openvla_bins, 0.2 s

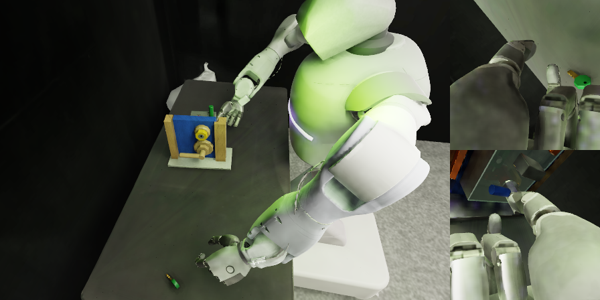R -34 -99 1130, -48 67 -57, -15 -70 -70, 22, tips -49 -75 197, -46 -103 196, -29 -73 101, -9 -76 96, 11 -84 87. L -50 288 753, -39 12 91, -53 78 -33, 28, tips -45 78 195, -44 114 195, -23 80 98, -2 81 92, 15 86 84. Camera 826, 0 -70 -72

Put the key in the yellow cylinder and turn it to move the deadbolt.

128 128 128 128 128 128 67 128 128 128 128 128 128 128 128 128 128 128 128 128 128 128 123 135 123 124 129 133 81 128 128 128 128 128 128 128 128 128 128 128 128 128 128 128
